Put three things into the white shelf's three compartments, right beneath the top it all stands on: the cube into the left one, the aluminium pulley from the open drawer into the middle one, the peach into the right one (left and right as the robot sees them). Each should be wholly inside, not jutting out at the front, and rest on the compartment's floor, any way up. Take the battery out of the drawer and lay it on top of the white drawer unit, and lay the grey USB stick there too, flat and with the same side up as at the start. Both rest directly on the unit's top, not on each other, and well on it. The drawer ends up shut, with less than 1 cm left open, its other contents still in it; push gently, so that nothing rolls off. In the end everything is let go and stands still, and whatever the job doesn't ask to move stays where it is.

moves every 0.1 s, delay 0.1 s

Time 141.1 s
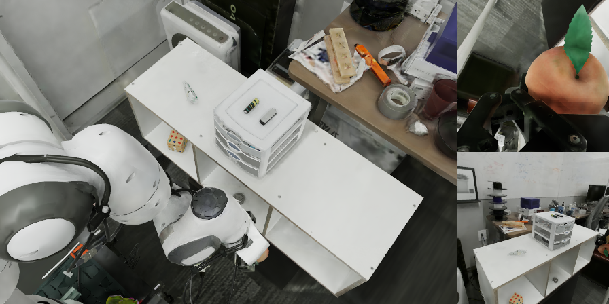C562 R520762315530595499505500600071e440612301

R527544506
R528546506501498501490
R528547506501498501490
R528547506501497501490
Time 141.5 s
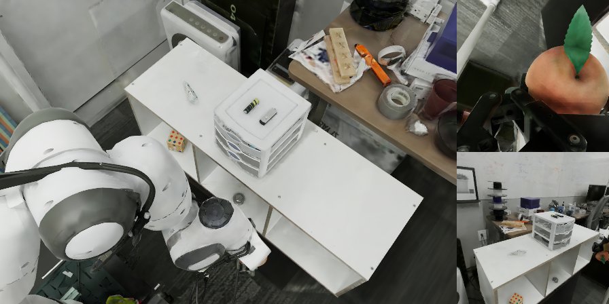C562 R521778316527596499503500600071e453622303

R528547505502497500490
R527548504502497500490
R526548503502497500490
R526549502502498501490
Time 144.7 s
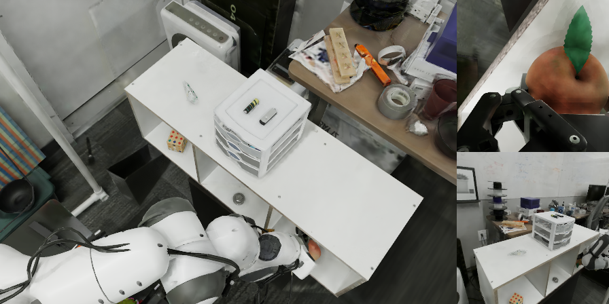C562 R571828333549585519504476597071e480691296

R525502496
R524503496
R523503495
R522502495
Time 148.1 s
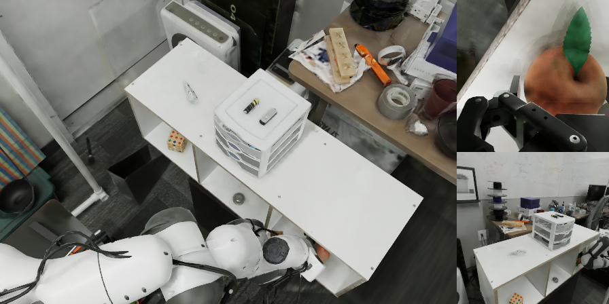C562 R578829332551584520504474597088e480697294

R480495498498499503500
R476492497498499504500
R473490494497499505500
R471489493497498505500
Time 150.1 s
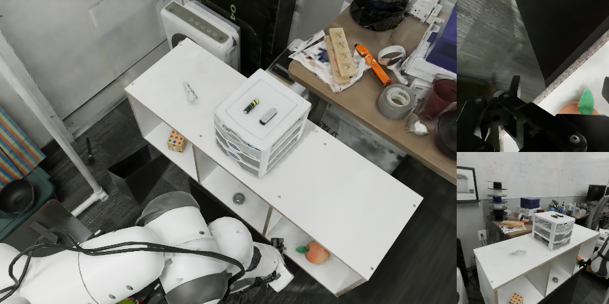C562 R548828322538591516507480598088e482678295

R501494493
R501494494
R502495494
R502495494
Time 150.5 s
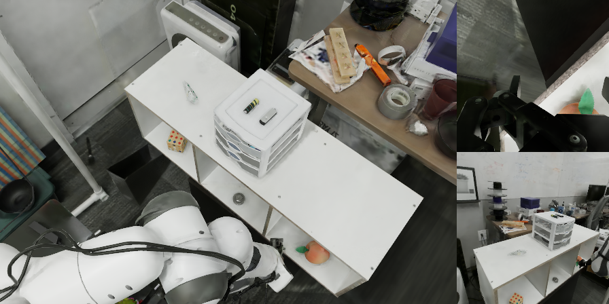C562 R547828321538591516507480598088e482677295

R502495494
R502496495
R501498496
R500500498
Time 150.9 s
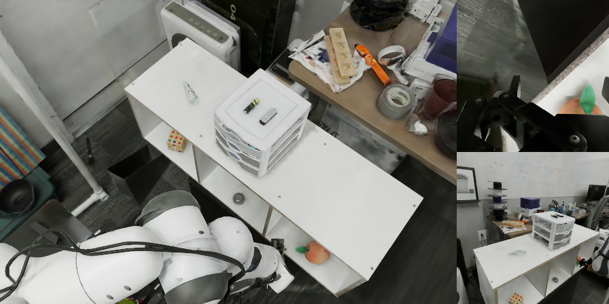C562 R548826320538591515507480598088e482676294

R499502499
R499502500
R499502501
hold
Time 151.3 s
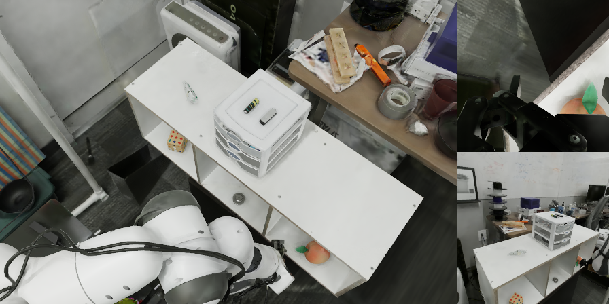C562 R548826320538591515508481598088e482675294

hold
hold
hold
hold
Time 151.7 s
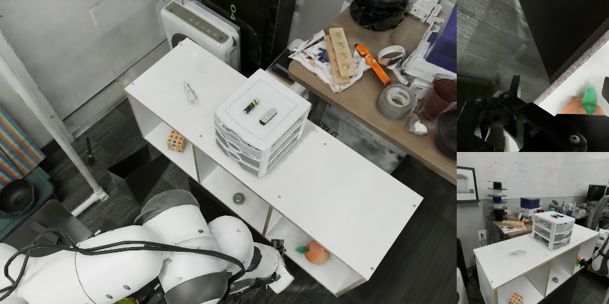C562 R547827320537592515508481598088e482675295

hold
R502500499
R502500499
hold
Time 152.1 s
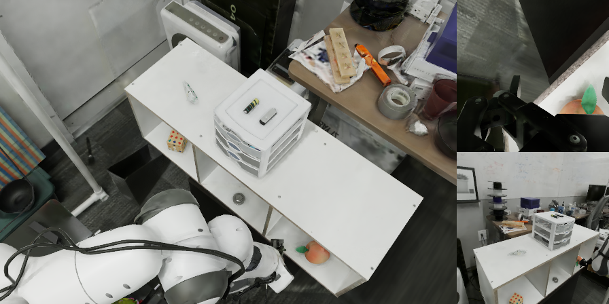C562 R547827320538592514508481598088e482675295

hold
hold
hold
hold
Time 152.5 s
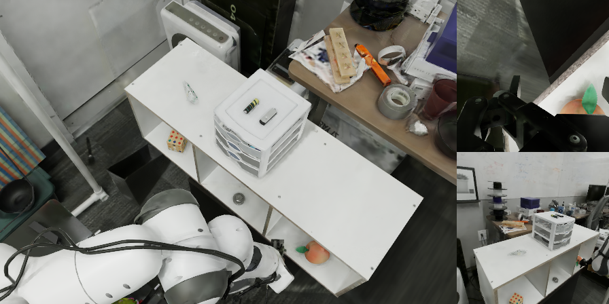C562 R547826320538591514508481598088e482675295

hold
hold
hold
hold
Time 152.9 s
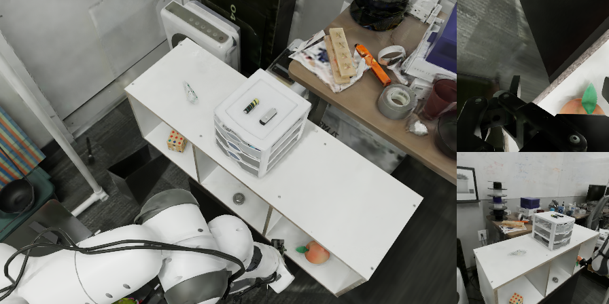C562 R548826320538591514508481598088e482675295

hold
hold
hold
hold
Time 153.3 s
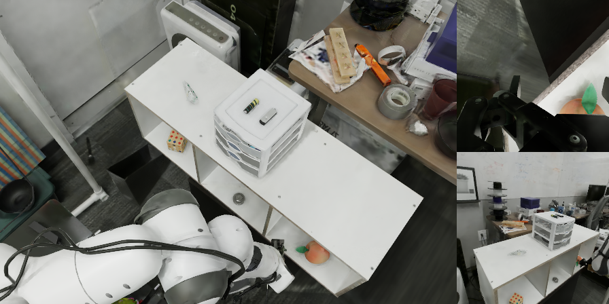C562 R548826320538592514508481598088e482675295

done
